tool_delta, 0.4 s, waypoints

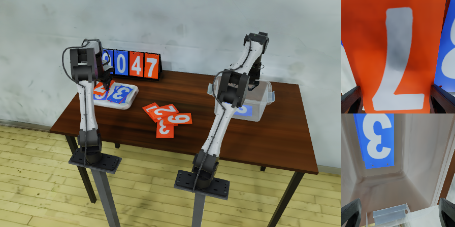R 367 755 1042, 14 96 25, 21 -27 94, 86. L -372 878 1165, -2 100 1, 92 2 -38, 74. Camera 943, 0 68 74, 100 0 0

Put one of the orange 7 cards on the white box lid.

R500500500500500500501 L499489514501500502496
